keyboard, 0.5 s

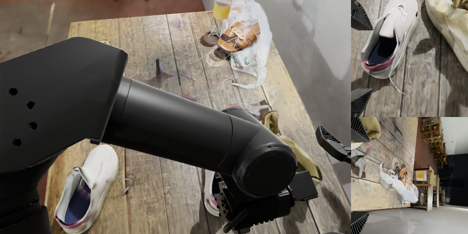R 389 513 272, -36 31 88, 93 1 38, 108. L 124 602 92, 2 98 17, 23 16 -96, 97. Camera 714, 0 89 46, 100 0 0

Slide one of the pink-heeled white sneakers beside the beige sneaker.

L> a1 f1 k1 q50 l9
